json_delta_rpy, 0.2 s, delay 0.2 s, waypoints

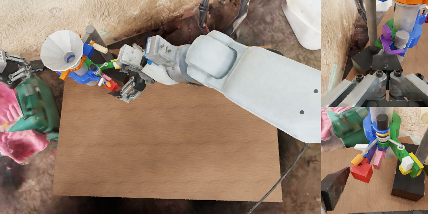R 418 5 263, 13 80 -59, 99 -17 -2, 96. L 446 163 279, 32 -86 -39, -94 -34 -1, 0. Camera 147 -199 967, 26 11 -96, 3 -99 -11

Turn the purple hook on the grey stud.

{"right": {"position": {"x": 0.0, "y": 0.0, "z": 0.2}, "rotation": {"roll": 0.0, "pitch": -0.3, "yaw": 0.0}}, "left": {"position": {"x": -12.5, "y": -4.4, "z": 0.6}, "rotation": {"roll": -0.1, "pitch": -0.1, "yaw": 0.1}}}
